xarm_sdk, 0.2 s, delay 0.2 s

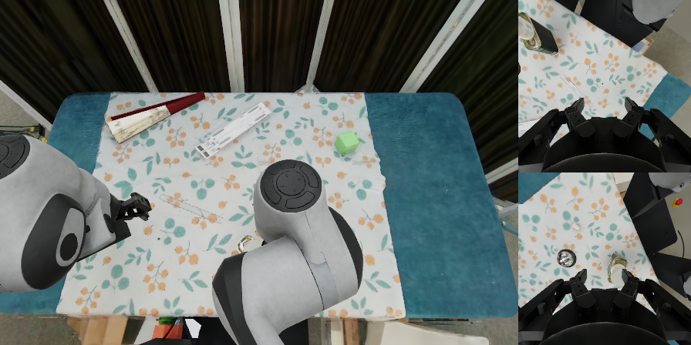R 336 -69 194, 1 -1 -100, -89 46 -1, 71. L 344 259 212, 0 0 -100, -52 86 0, 82. Camera 215 -34 818, 40 2 -92, 5 -100 0
right.set_servo_cartesian([336.5, -68.9, 193.6, -179.1, -0.4, -117.4])
right.set_gripper_position(710)
left.set_servo_cartesian([343.8, 259.4, 211.7, -180.0, 0.2, -149.0])
left.set_gripper_position(823)

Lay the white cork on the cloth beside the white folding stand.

right.set_servo_cartesian([352.9, -133.6, 151.7, -180.1, -0.2, -93.9])
right.set_gripper_position(623)
left.set_servo_cartesian([343.9, 259.4, 211.8, -180.0, 0.2, -149.0])
left.set_gripper_position(824)
